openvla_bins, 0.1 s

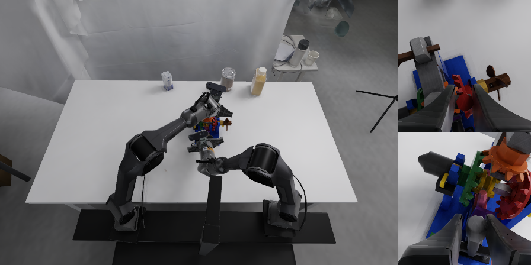R 25 13 994, -4 -53 85, 95 -29 -14, 23. L 71 -98 938, 18 -4 98, 93 32 -16, 15. Camera 927, 2 -52 -85

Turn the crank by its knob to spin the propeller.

129 128 128 127 126 129 55 128 128 128 128 128 128 30
